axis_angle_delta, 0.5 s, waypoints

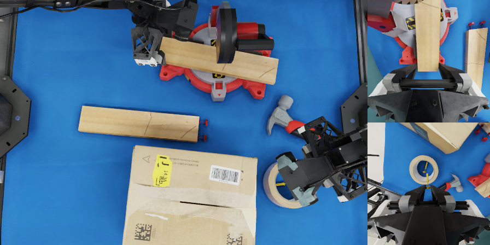R -106 -263 114, -4 3 -100, 89 45 -3, 13. L 171 52 58, -7 -33 -94, -98 19 0, 61. Camera -178 7 784, 23 0 -97, 2 -100 1

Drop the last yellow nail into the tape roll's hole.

right position: -2.5 1.1 -1.0; rotation: -0.31 -0.51 0.80 3.6; gripper: 0.0
left rotation: -0.97 -0.19 -0.13 0.1; gripper: 4.5
